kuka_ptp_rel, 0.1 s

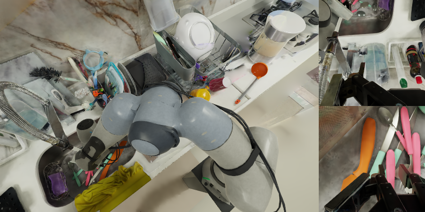R joints 27 56 18 -100 13 156 70, 422 185 76, -21 29 -93, 71 70 6, 30. L joints 5 -63 5 -159 2 125 9, 346 352 594, 48 2 -88, 2 100 3, 88. Camera 131 -47 1014, 36 -26 -90, -58 -81 0

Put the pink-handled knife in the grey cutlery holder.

R: PTP_REL {A1 0.30, A2 0.85, A3 -0.07, A4 0.63, A5 -0.01, A6 0.30, A7 0.02}
R: GRIP(29.4)
L: GRIP(87.7)
